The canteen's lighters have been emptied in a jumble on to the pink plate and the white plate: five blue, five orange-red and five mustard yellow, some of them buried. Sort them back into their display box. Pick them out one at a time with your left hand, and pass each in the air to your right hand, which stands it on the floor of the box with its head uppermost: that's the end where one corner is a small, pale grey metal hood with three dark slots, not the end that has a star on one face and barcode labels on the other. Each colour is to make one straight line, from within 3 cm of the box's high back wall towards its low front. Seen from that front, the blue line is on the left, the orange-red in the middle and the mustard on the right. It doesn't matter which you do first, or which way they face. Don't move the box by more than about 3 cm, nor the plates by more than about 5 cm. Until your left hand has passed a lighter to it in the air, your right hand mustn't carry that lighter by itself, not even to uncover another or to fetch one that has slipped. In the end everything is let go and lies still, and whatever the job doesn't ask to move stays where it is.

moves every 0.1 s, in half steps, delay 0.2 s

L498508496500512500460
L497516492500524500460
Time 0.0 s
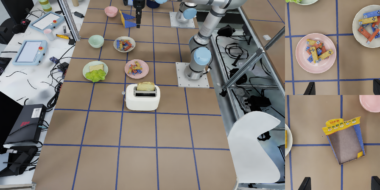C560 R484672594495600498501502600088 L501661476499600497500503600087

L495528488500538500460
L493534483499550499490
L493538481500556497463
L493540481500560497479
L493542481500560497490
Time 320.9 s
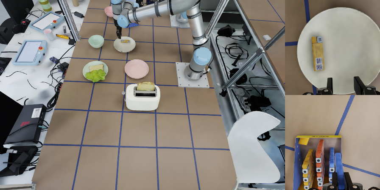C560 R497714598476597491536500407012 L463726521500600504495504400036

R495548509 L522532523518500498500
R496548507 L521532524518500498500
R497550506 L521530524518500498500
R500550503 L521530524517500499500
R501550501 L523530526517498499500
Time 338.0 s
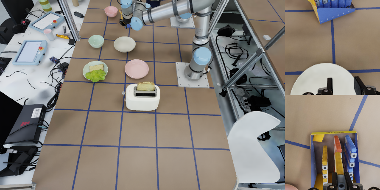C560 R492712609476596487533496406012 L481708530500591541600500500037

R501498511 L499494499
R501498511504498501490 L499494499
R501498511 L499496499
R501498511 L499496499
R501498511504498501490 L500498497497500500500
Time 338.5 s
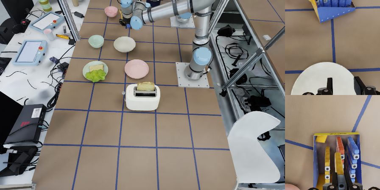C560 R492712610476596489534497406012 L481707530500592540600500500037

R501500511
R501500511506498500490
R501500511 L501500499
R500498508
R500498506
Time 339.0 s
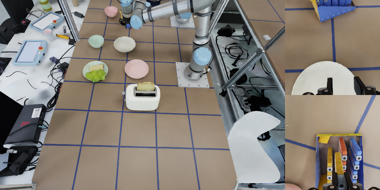C560 R492712612476597490535499406012 L481707529500592539600500500037

R499498504
R499498504
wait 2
R499508504
R497516506
R495528509
R496538510
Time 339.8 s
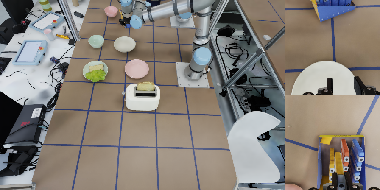C560 R492712613476597491535500406012 L481707529500592539600500500037

R495544512
R495548512
R496548510
R496550510
R497550506
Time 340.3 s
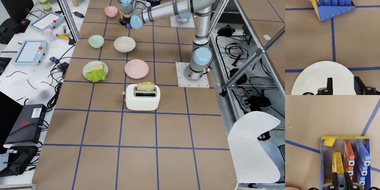C560 R491717614476597491535500406012 L481707529500592539600500500037

R499550504
R500552500
R501552499
R500552497
R498550496
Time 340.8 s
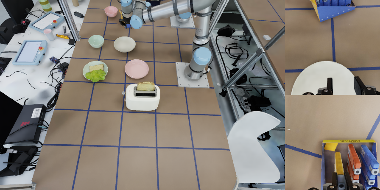C560 R490725615476597491535500406012 L481707529500592539600500499037

R497546497
R496544496
R497538494
R498532496
R500526494
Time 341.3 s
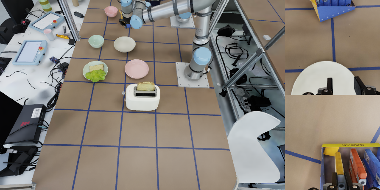C560 R490731615476597491535500406012 L481707529500592539600500500037

R501524496
R501518496
R503514497
R503508497500500500514
R503506497500500500506
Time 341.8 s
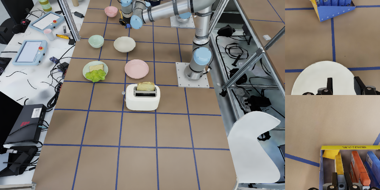C560 R489734615476597491535500406012 L481707529500592539600500500037

R503506497500500500506
R503506497500500500506
R503504497
hold
hold
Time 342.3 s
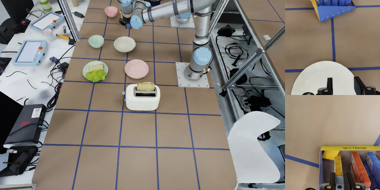C560 R490734615475597491535501406018 L481707529500592539600500500037

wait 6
R499492501
R499486501
R499476501
R497466500
R499460501
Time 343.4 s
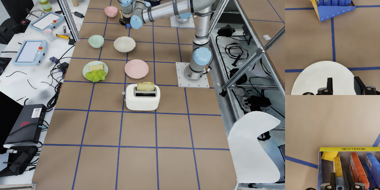C560 R490733615476597491535500406018 L481707529500592539600500500037

R499456501
R497454500500500500540
R496452499500500500540
R491454495500500500540
R487454491500500500540
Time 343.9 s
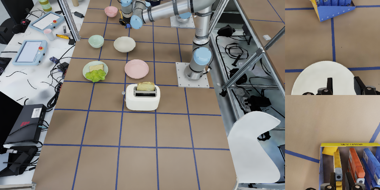C560 R490728615476597491535500406018 L481707529500592539600500500037

R482458484500500500526
R479460481500500500510
R476462479
R475464477
R472466477
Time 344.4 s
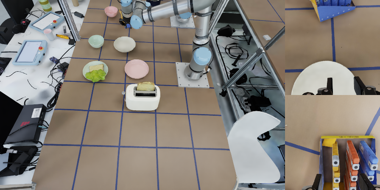C560 R487721612476597491535500406059 L481707529500592539600500500037

R472468477
R472470477
R472472475
R472472475
R472472475
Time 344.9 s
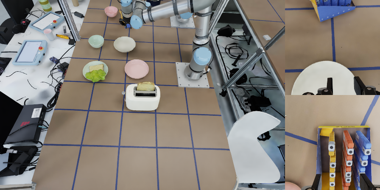C560 R484717609476597491535500406059 L481707529500592539600500500037

R472472475
R470472476
R470472476
R470472476
R470472476
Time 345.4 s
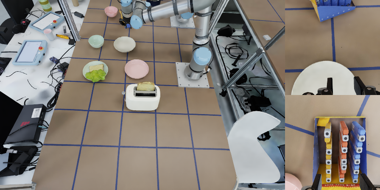C560 R479713606476597491535500406059 L481707529500592539600500500037

R472472475
R470472473
R470472473
R478478480
R485486487
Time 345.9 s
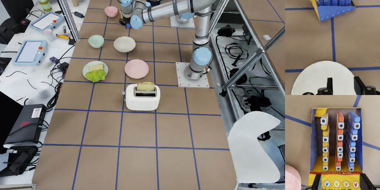C560 R475708602476597491535500406059 L481707529500592539600500500037

R491492492
R496496496
hold
hold
hold
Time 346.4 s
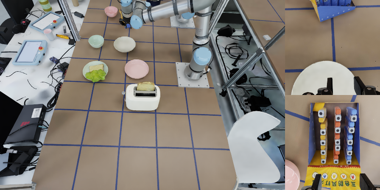C560 R473706600476597491535500406059 L481707529500592539600500500037

hold
hold
hold
hold
hold
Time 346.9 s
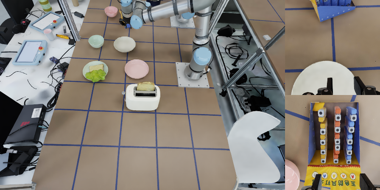C560 R473706600476597491535500406059 L481707529500592539600500500037

hold
hold
hold
hold
hold
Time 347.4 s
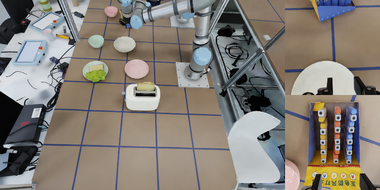C560 R473706600476597491535500406059 L481707529500592539600500500037

hold
hold
hold
hold
hold
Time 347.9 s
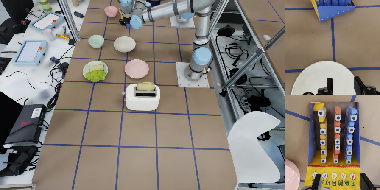C560 R473706600476597491535500406059 L481707529500592539600500500037

done
